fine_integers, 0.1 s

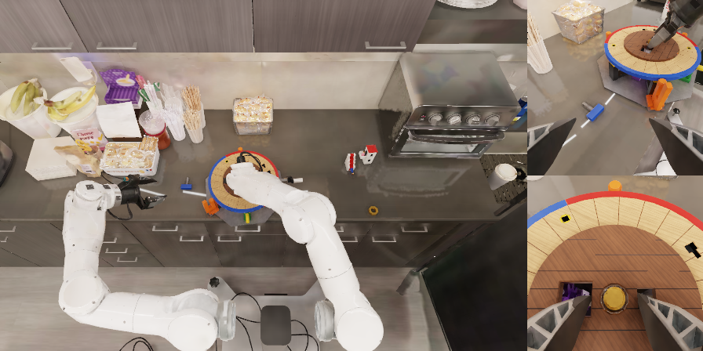R 558 118 96, 50 7 -86, 13 -99 0, 44. L 467 423 174, 49 -62 -61, -79 -62 0, 77. Camera -111 26 1234, 51 1 -86, 1 -100 -1
55832,11766,9587,-29928,-2030,-8145,4391,46722,42308,17351,22701,-11029,11136,7703

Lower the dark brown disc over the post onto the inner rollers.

55788,11682,9617,-29972,-1794,-8160,0,46715,42309,17332,22702,-11019,11139,7734
